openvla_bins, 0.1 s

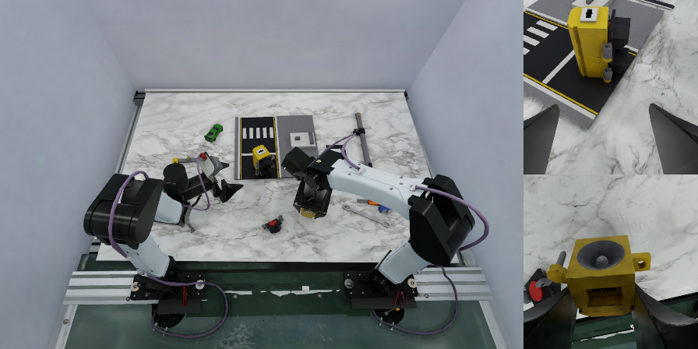R 142 115 826, 9 37 92, 94 27 -20, 45. L -91 2 870, 84 -41 36, 54 73 -42, 85. Camera 840, 0 -49 -87

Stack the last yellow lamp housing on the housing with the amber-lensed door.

128 128 128 128 128 128 0 128 128 128 128 128 128 255
